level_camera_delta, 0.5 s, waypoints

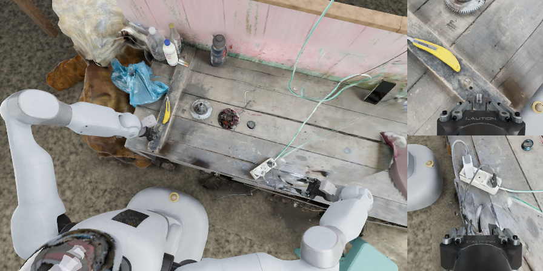R 444 1162 27, -37 91 20, 49 1 87, 42. L -250 1213 283, 19 98 9, 41 0 -91, 21. Camera 1246, 0 97 23, 100 0 0

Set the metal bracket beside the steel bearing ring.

R481540508500505500501 L490440501500500500501
